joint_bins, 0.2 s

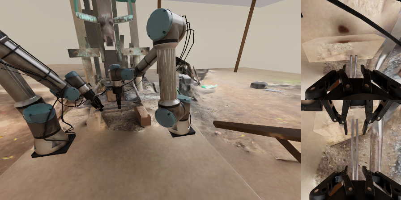R joints 130 -83 121 -128 -90 126, 270 15 96, 0 0 -100, 100 7 0, 55. L joints 40 -102 155 -168 -107 32, 262 149 94, 3 -50 -87, 100 6 0, 56. Camera -621 -60 501, 91 -18 -38, -20 -98 -1

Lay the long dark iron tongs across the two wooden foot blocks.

128 125 126 133 128 128 161 128 121 125 138 128 128 161
